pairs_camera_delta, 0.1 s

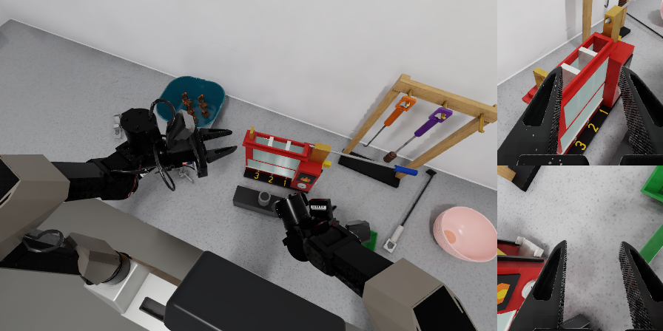R 222 129 606, 63 -17 76, 18 98 7, 39. L -44 -55 520, 94 -22 26, 31 86 -40, 40. Camera 727, 0 -42 -91

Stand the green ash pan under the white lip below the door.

R: position x=-2 y=+9 z=+1 rotation rx=-2.6 ry=-0.6 rz=+8.1 grip=+1 | L: position x=+0 y=+0 z=+0 grip=+1
